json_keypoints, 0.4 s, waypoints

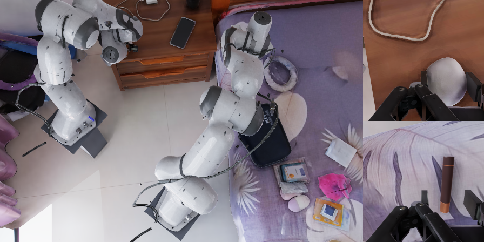R 670 -148 530, -1 2 -100, 87 49 0, 54. L 400 359 459, 48 28 -83, 48 -88 -2, 57. Camera -189 -431 2303, 23 18 -96, 61 -79 0
{"right": {"points": [671.0, -150.5, 650.2, 637.1, -166.5, 530.3, 701.9, -129.8, 530.2]}, "left": {"points": [342.5, 324.7, 559.1, 418.4, 324.7, 458.5, 381.8, 392.5, 460.4]}}

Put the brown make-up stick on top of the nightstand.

{"right": {"points": [677.6, -147.1, 638.2, 644.0, -165.6, 518.6, 709.4, -129.7, 517.9]}, "left": {"points": [345.8, 320.8, 551.8, 414.8, 338.9, 453.5, 395.9, 371.3, 453.4]}}
